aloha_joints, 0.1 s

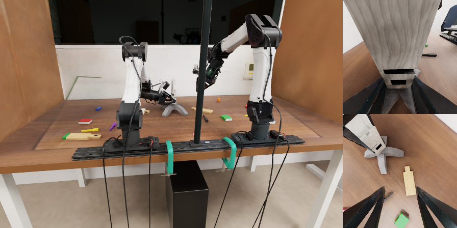R joints 14 97 73 -40 -15 -29, 385 -111 145, 35 36 -87, 72 -70 0, 63. L joints -7 130 77 -10 72 63, 422 42 76, 4 -96 -26, -100 -3 -2, 44. Camera -597 174 378, 93 -11 -36, -12 -99 0
[-0.118, 2.272, 1.348, -0.181, 1.265, 1.106, 0.44, 0.248, 1.694, 1.273, -0.693, -0.257, -0.500, 0.63]

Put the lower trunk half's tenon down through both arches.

[-0.124, 2.292, 1.352, -0.169, 1.270, 1.104, 0.32, 0.248, 1.694, 1.273, -0.693, -0.257, -0.500, 0.63]
